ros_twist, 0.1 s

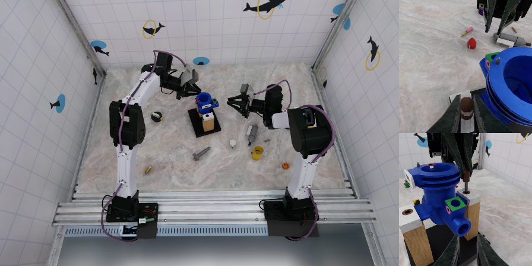R 428 -94 143, 32 94 -10, 95 -32 1, 16. L 470 40 165, 2 -86 -50, -100 -3 0, 11. Camera -174 2 945, 49 4 -87, 0 -100 -4

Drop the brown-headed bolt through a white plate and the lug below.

right_twist: {linear: {x: 0.000, y: 0.000, z: 0.000}, angular: {x: 0.00, y: 0.00, z: 0.00}}
right_gripper: {position: 0.015}
left_twist: {linear: {x: 0.008, y: 0.000, z: -0.008}, angular: {x: -0.01, y: -0.02, z: 0.02}}
left_gripper: {position: 0.004}
